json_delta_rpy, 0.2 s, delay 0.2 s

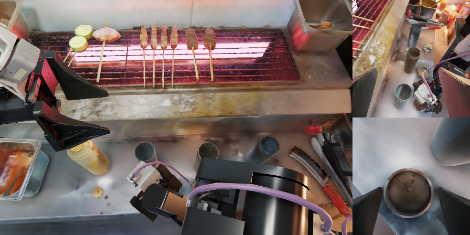R 163 72 19, 47 57 -67, 77 -63 0, 79. L 257 138 368, 18 -98 -9, -97 -19 17, 87. Camera 59 9 708, 46 -2 -89, -2 -100 1

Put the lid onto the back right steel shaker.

{"right": {"position": {"x": 1.2, "y": 3.5, "z": 7.2}, "rotation": {"roll": 1.1, "pitch": -0.5, "yaw": 0.0}, "grip": 0.56}, "left": {"position": {"x": -4.5, "y": 0.2, "z": -4.6}, "rotation": {"roll": 0.0, "pitch": 1.5, "yaw": 0.3}}}
